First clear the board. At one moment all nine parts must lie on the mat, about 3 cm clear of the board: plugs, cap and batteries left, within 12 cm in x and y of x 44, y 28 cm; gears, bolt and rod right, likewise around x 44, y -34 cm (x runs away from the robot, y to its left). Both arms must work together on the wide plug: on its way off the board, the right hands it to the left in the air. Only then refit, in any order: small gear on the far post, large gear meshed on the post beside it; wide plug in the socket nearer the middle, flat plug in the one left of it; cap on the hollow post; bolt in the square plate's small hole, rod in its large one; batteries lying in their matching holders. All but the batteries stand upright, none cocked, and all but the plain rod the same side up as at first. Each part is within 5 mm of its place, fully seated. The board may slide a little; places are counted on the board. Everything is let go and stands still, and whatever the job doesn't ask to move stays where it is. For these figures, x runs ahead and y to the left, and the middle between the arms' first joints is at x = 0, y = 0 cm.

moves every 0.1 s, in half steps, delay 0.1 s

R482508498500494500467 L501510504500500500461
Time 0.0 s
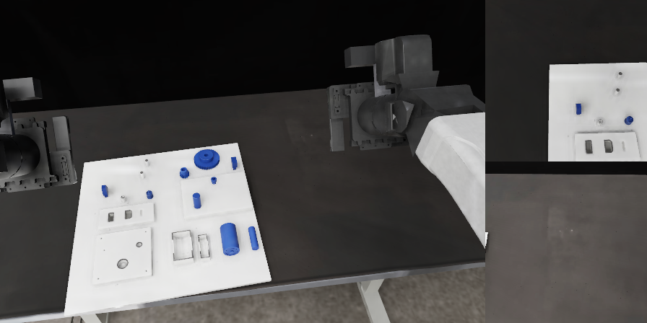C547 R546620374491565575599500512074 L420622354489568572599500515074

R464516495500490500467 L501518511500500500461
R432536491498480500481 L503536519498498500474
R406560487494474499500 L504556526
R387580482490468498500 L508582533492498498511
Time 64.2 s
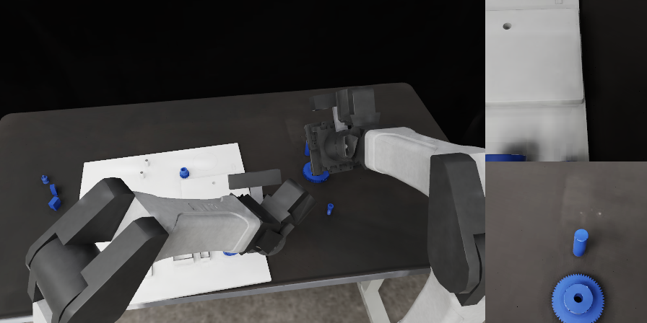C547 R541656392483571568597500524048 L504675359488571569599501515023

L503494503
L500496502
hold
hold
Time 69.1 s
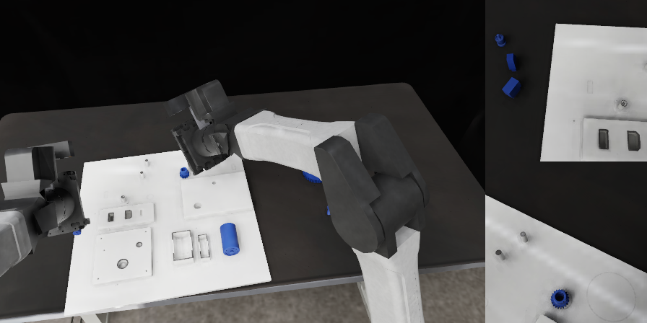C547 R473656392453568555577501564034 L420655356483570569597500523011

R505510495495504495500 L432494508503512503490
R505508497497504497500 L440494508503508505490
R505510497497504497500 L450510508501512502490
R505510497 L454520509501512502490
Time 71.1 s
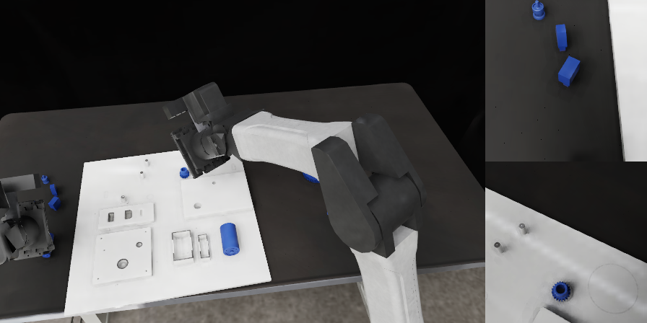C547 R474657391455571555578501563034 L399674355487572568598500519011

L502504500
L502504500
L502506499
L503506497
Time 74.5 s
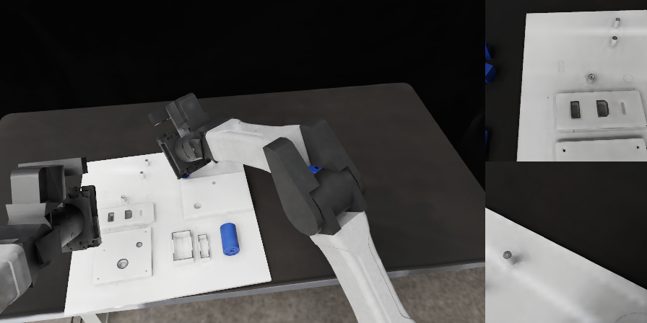C547 R463672403455571554577501564034 L429654348490569572599500513033

R499492504 L514484493498490500500
R501494504 L512484493498490500500
R501494502 L512484495498492500500
R501494502 L512484495498492500500
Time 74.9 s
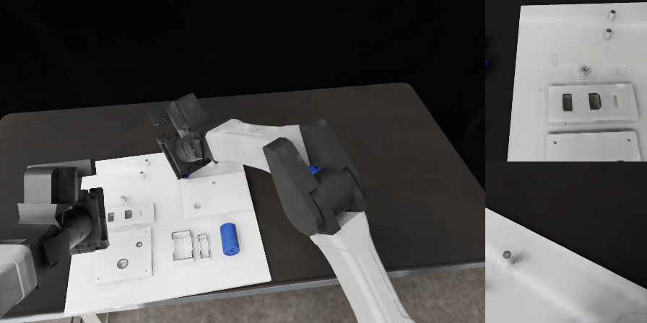C547 R463672403455571554577501564034 L432655347490571570599500514033

R500494502 L507484498500492500500
R500496500 L502484499500492500500
R500496500 L500484500502494500500
R500496500 L498484500502494500500
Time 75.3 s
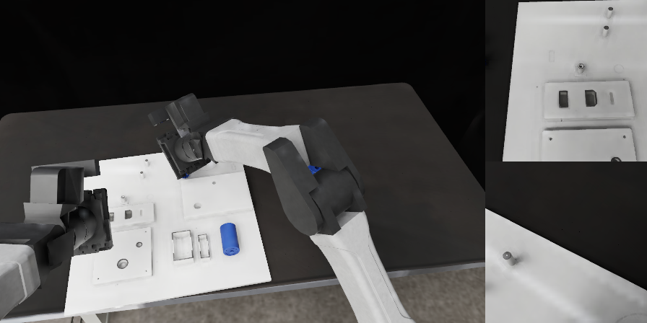C547 R462672403455571554577501564034 L433655346489571569599500515033

R500496500 L500484500
R500496500 L500484500
R500496500 L500484502
R500496500 L500486502
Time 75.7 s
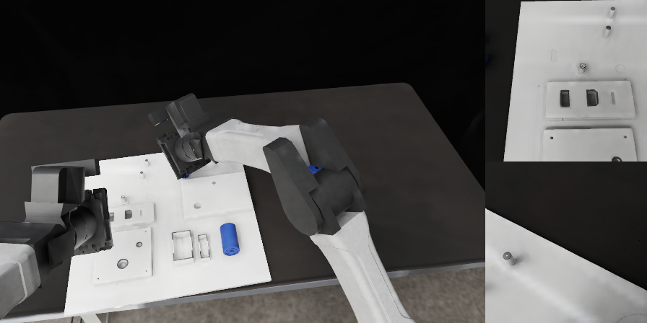C547 R462672403455571554577501564034 L433654346488571569599501516033

L500490500
L500496498
hold
hold
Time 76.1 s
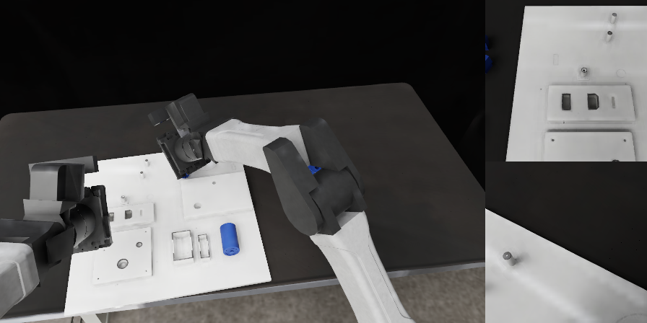C547 R462672403455571554577501564034 L433653346487571570598500518033

hold
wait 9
R500498500500500500465
R500498500500500500465
R500498500500500500479
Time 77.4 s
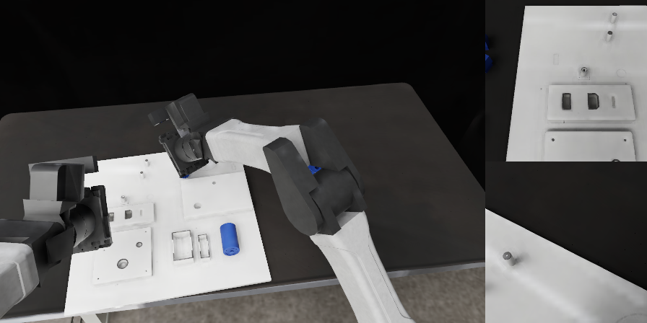C547 R462672403455571554577501564017 L433653346487571570598501518033

R500498500500500500488
R500498500500500500488
R500498500500500500488
R497468503504500501490 L515500500500500500519
R494438507507500504490 L528502497500500500519
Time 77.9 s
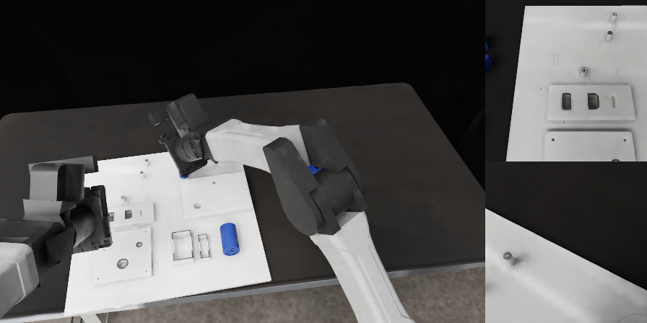C547 R462672403454571554577501564012 L433653346487571570598501518038

R493410511509500506490 L537502493500500500509
R493412513509500506490 L524504494
R506414508507502506490 L535502492500492498500
R526428496501504502490 L552500490500492498500
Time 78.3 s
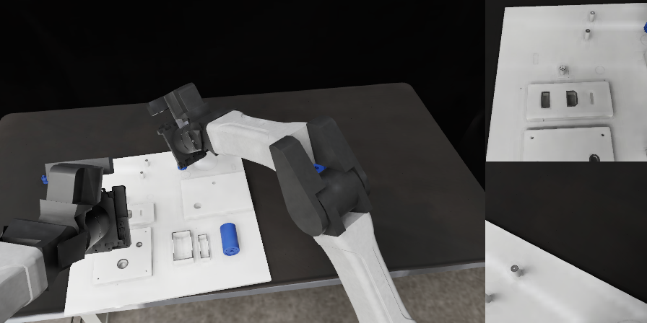C547 R462664404453568556577501564012 L439652346490570571599500514051

R540444488497506497490 L568498491500492498500
R564470485495512497490 L573500490499490498500
R585496482495516497490 L568504491498488500500
R600518480493520494490 L569512487496486499500
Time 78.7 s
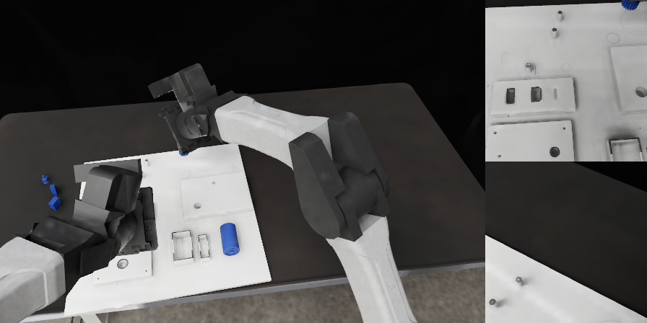C547 R467653402453566558578501562012 L453651345493569572599499511051

R598518490497522497490 L568514482496486501500
R589506498502522500490 L568514484496486501500
R582492502505520503490 L567512486498486501500
R580484504507520504490 L567512486500484502500
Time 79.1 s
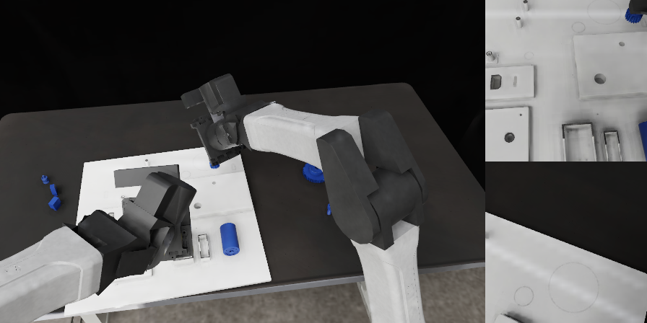C547 R484658398462572558584501554012 L467652342494570571599498510051

R579484506509520506490 L569514487500486502500
R582488502507522504490 L569514487500486502500
R584494501505522503490 L567514486500486502500
R584496501505522503490 L567514486500488502500
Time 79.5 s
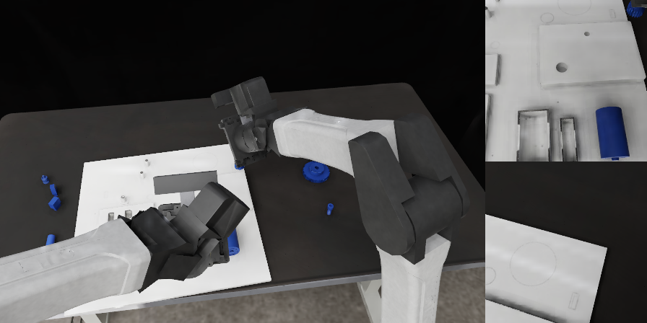C547 R497656396467571563589501545012 L482653340494570571599498511051

R582498500505520503490 L565514488500488502500
R585498499506520501490 L550518488497488503500
R585498499506520501490 L536522488497490505500
R583498498506520501490 L526524486496490507500
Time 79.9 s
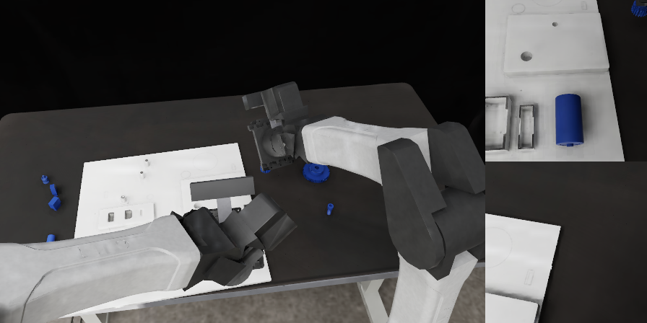C547 R512657394474570566593501536012 L494654338494570571599497512051

R583498498504518501490 L509522490498492508500
R585498499504518501490 L499516496499492506500
R583500496504518501490 L489510501500494506500
R584506494504518501490 L489510503500494506500
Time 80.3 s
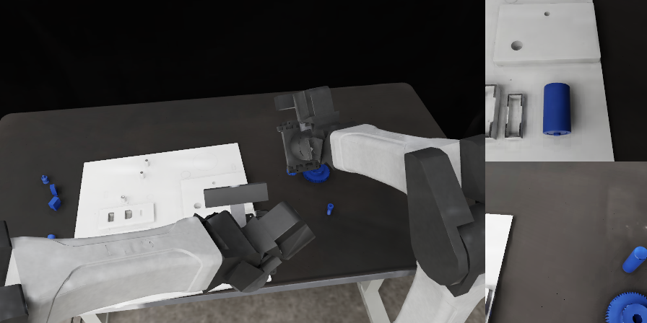C547 R527656393482570569597501524012 L498656336492571570599498513051

R582512494502518499490 L491508504500494506500
R578516495502516499490 L493510504501496504500
R554534499502508499490 L493508502
R531546502 L496506501
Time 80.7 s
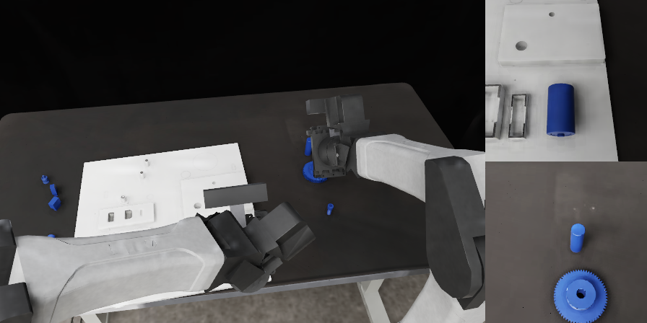C547 R541659390491570571599501513012 L497656336490571570599500515051

R509552504500498500490 L496504501
R502550509 L498506500
R499546512 L498504500
R498546508 L498504500
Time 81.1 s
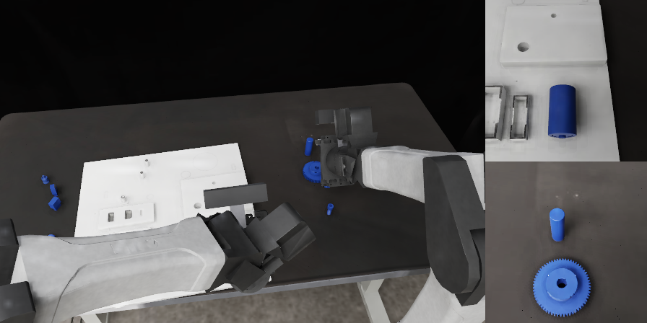C547 R544664390492570571599500511012 L497657336489570570599500515051

R497542505
R499538506
R499538506496496501490
R499538506
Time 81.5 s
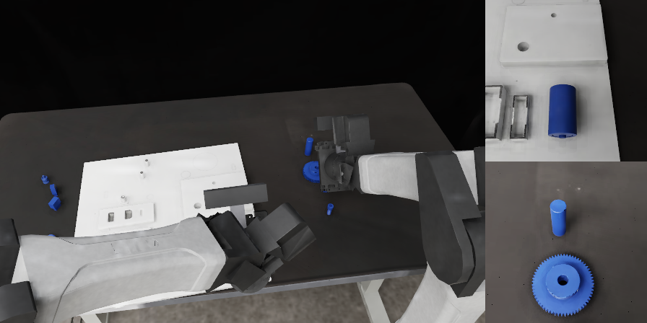C547 R544668390492569571599500511012 L497657336489570570599500515051

R499540504
R500536502
R500530502
R500526502
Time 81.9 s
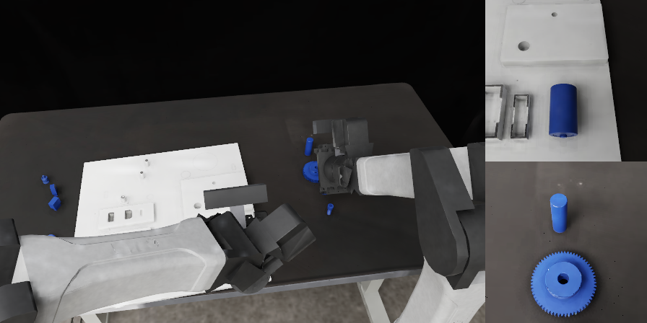C547 R544670390491570571599500512012 L497657336489571570599501515051

R500524502
R500524502
R500524500
R499522498
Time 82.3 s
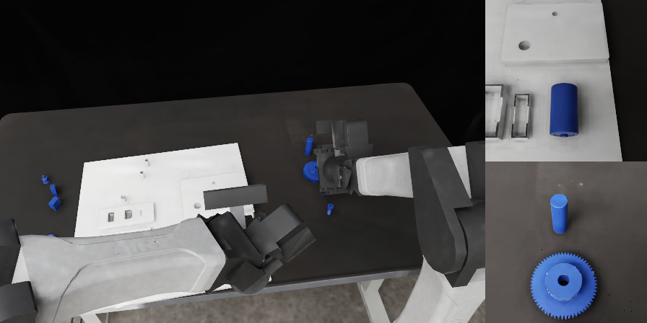C547 R544671391491570571599501512012 L496657336489571570599501515051

R499512498
hold
hold
hold
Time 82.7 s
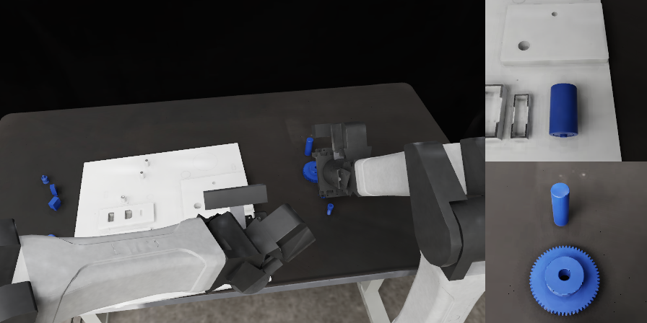C547 R544673390490571570599501513012 L497657336489571570599500515051

hold
hold
R500500500500500500522 L496502516
R500500500500500500522 L492506531
R500500500500500500520 L492506558
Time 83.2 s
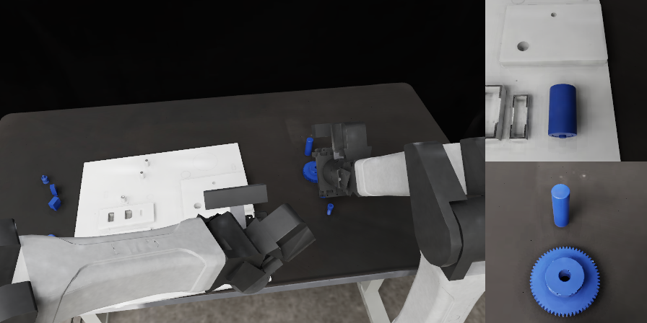C547 R544673390490571570599501513023 L497657337489570570599500515051

L493508577500500498500
L500506566
R502476492502500499500 L507506572501506496500
R502456486504500499500 L511502577503508495500
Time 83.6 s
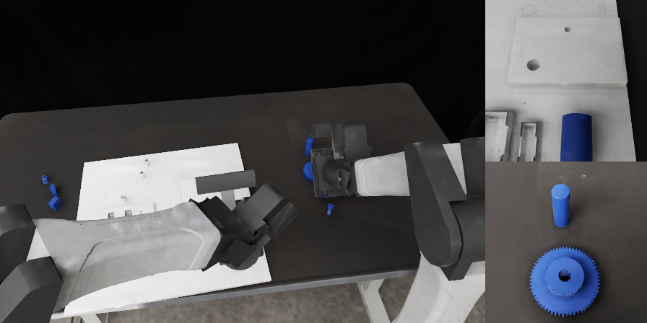C547 R544673390490571570599501513032 L492660346485571569598502519051

R502444482506500500500 L514504574504508493500
R503432478508500500500 L509516554503506495500
R503436474508500500500 L513522530501508496500
R502450468 L514524516500508498500
